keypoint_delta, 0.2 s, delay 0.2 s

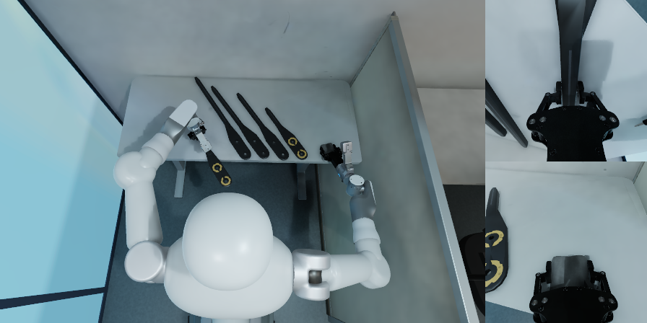R 445 1188 555, -19 42 89, 98 0 21, 58. L -193 1185 614, 4 99 13, -84 10 -54, 24. Camera 1202, 2 93 38, 100 -2 0

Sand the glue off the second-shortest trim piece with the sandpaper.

R500492499517500504481501497 L500499498512498508490501494
